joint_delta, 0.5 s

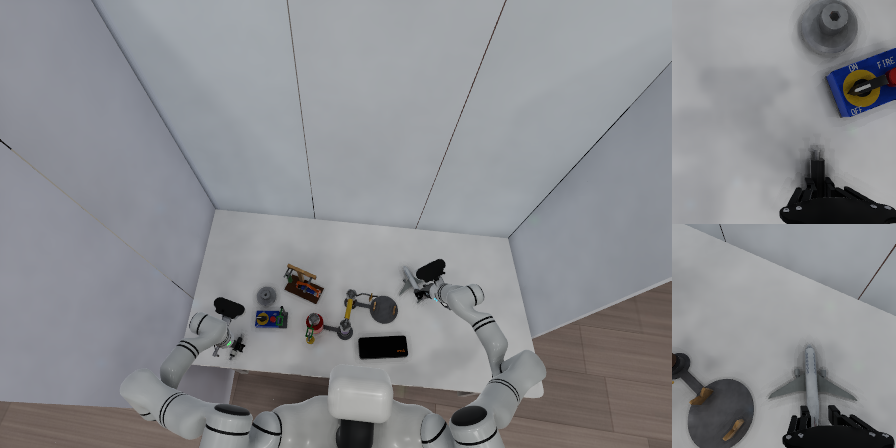R joints 30 89 -111 -70 -125 -59 172, 434 -260 59, 35 17 -92, 45 -89 1, 29. L joints -15 -77 125 81 119 65 -181, 242 377 13, 0 0 -100, -35 -94 0, 15. Camera 27 21 1349, 46 1 -89, 1 -100 -1

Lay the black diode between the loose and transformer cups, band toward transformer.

R500500500500500500500498 L499545481573479542474485
